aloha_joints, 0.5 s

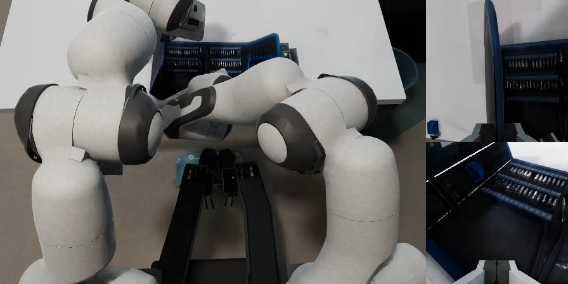R joints 15 42 20 -118 29 196 10, 586 80 17, 49 34 -80, 52 -85 -5, 1. L joints -10 32 -3 -89 19 118 28, 681 144 156, 2 26 -97, -8 -96 -26, 8. Camera -18 29 986, 40 -1 -91, -3 -100 0
[-0.171, 0.562, -0.053, -1.558, 0.330, 2.055, 0.488, 0.11, 0.268, 0.725, 0.348, -2.052, 0.506, 3.428, 0.178, 0.01]

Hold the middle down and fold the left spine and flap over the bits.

[-0.359, 0.689, 0.027, -1.384, 0.529, 1.857, 0.301, 0.01, 0.259, 0.771, 0.353, -2.049, 0.487, 3.420, 0.167, 0.00]
